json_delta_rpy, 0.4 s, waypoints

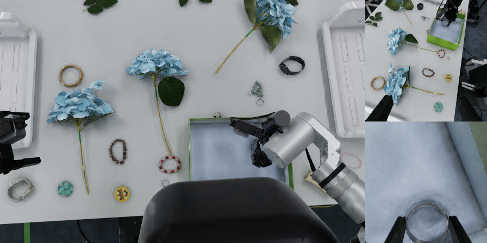R 267 -216 29, 5 9 -99, 87 -49 0, 58. L 284 320 324, 14 -68 -72, -96 -27 7, 88. Camera 166 13 1055, 18 -1 -98, -6 -100 0

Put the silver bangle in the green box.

{"right": {"position": {"x": -1.1, "y": 1.3, "z": -0.9}, "rotation": {"roll": 0.4, "pitch": 0.0, "yaw": 0.1}, "grip": 0.81}}
